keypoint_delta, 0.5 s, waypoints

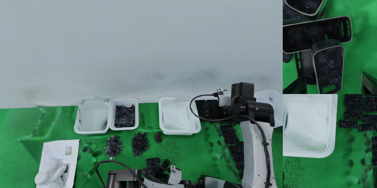R 336 577 344, -3 87 49, 100 1 3, 98. L 110 831 77, -18 94 27, 93 25 -26, 59. Camera 884, 0 78 63, 100 1 0

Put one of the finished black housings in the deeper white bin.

L490518505487499504496495501
